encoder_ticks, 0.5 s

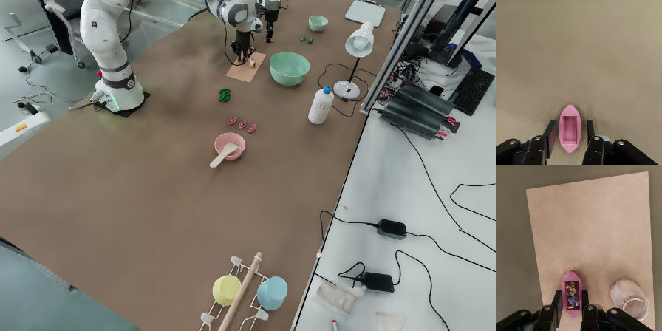R joints 45 36 16 -111 -17 145 -20, 300 14 19, 0 0 -100, 100 3 0, 25. L joints -8 15 -23 -153 26 165 97, 333 287 17, 0 0 -100, -48 88 0, 37. Camera 861 -1142 883, -21 53 -82, 89 45 6
2562,2461,2230,790,1859,3695,1826,25,1960,2222,1786,311,2343,3928,3151,37

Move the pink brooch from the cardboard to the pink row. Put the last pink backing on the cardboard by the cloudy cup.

2532,2400,2249,739,1872,3686,1810,0,1984,2211,1758,311,2316,3916,3181,0
